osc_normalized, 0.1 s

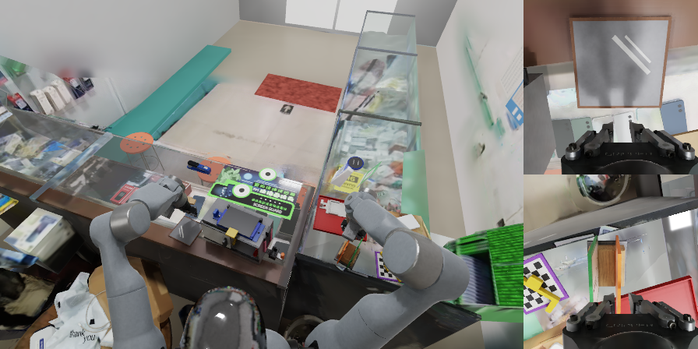R 434 -443 163, 19 -15 -97, 62 79 0, 19. L 660 220 39, 25 -14 -96, 50 87 0, 22. Camera -105 -49 1154, 67 -5 -74, -6 -100 1

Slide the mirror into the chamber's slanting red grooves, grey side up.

[0.000, 0.000, 0.000, 0.000, 0.000, 0.000, 0.61, 0.001, -0.002, -0.022, 0.000, 0.000, 0.000, -0.03]
